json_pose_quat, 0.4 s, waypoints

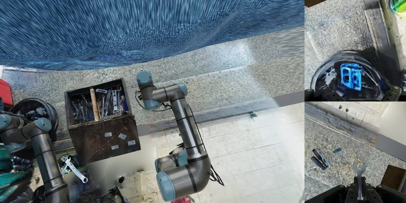R 483 -314 308, -5 -1 -100, -8 100 -1, 9. L 729 439 268, 13 16 -98, -78 63 0, 87. Camera 220 -188 1347, 21 -12 -97, -53 -85 -1
{"right": {"position": [0.483, -0.314, 0.308], "rotation": [0.025, 0.038, -0.999, 0.004], "gripper": 0.009}, "left": {"position": [0.729, 0.439, 0.268], "rotation": [0.093, -0.430, 0.897, 0.045], "gripper": 0.087}}

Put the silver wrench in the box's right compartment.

{"right": {"position": [0.554, -0.141, 0.357], "rotation": [0.006, -0.172, -0.985, 0.000], "gripper": 0.000}, "left": {"gripper": 0.088}}
